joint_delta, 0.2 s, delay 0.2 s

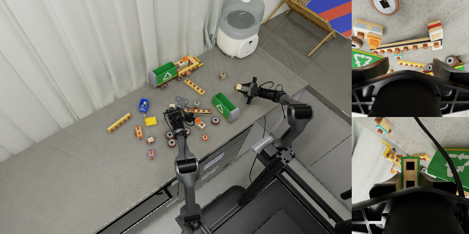R joints -35 90 -42 -81 -49 19, 391 -370 128, 85 36 -40, -52 70 -48, 31. L joints -26 115 -100 -20 46 38, 455 25 124, 39 -53 -76, 82 58 2, 83. Camera -135 486 1302, 43 -30 -85, -58 -81 0

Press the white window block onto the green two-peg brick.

R500500500500500500469 L509490599286464779501
